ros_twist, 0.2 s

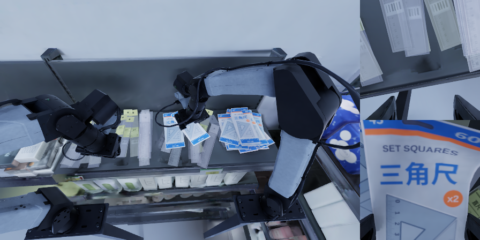R 317 -81 61, 18 8 -98, 43 -90 0, 80. L 175 201 111, 23 -4 -97, -18 -98 0, 55. Camera -89 -1 573, 64 -6 -77, -6 -100 3

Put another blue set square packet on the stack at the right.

right_twist: {linear: {x: 0.003, y: -0.032, z: 0.001}, angular: {x: -0.03, y: 0.02, z: -0.15}}
right_gripper: {position: 0.069}
left_twist: {linear: {x: 0.000, y: 0.000, z: 0.000}, angular: {x: 0.00, y: 0.00, z: 0.00}}
left_gripper: {position: 0.055}
